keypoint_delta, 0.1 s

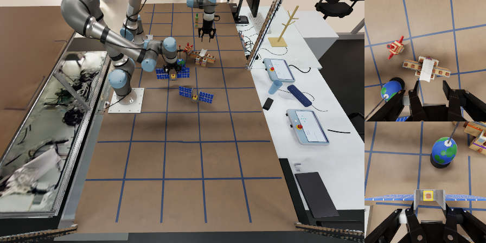R -82 860 922, -2 96 26, 100 0 6, 63. L 185 776 1197, 1 100 1, 99 -1 -14, 57. Camera 991, -1 87 49, 100 1 0

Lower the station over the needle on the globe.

R500500500540500502460500498 L515528494501500527494499472
